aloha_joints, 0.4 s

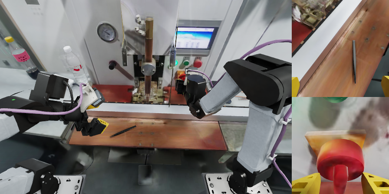R joints 20 113 37 61 22 6, 450 -209 83, 97 -4 -25, -5 -100 0, 44. L joints -17 53 31 -30 30 32, 212 160 131, 37 -63 -68, -86 -51 0, 92. Camera -84 -2 561, 67 -1 -75, -1 -100 0
[-0.296, 0.926, 0.546, -0.518, 0.524, 0.564, 0.99, 0.357, 1.977, 0.638, 1.066, 0.389, 0.106, 0.47]

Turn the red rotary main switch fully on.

[-0.296, 0.924, 0.546, -0.530, 0.531, 0.566, 1.00, 0.356, 1.977, 0.638, 1.066, 0.389, 0.106, 0.47]
